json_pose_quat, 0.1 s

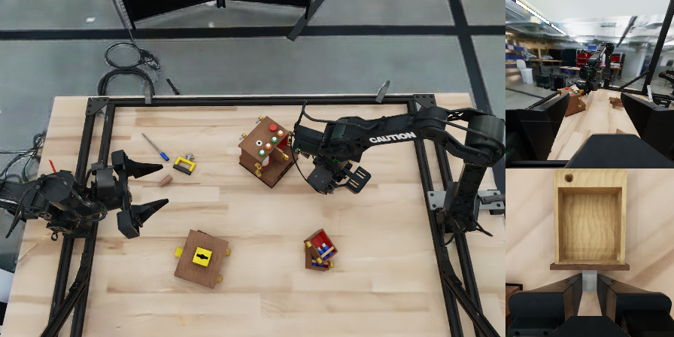R 147 -175 28, 20 -4 -98, -63 -77 -10, 14. L 28 222 215, 24 -97 4, -97 -24 9, 79. Camera -309 19 1022, 42 1 -91, -1 -100 -1
{"right": {"position": [0.147, -0.175, 0.028], "rotation": [0.016, -0.935, 0.340, -0.100], "gripper": 0.014}, "left": {"position": [0.028, 0.222, 0.215], "rotation": [0.469, 0.566, -0.401, 0.547], "gripper": 0.079}}

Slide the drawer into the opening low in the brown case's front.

{"right": {"position": [0.147, -0.174, 0.030], "rotation": [0.017, -0.935, 0.340, -0.100], "gripper": 0.000}, "left": {"rotation": [0.469, 0.566, -0.400, 0.547]}}
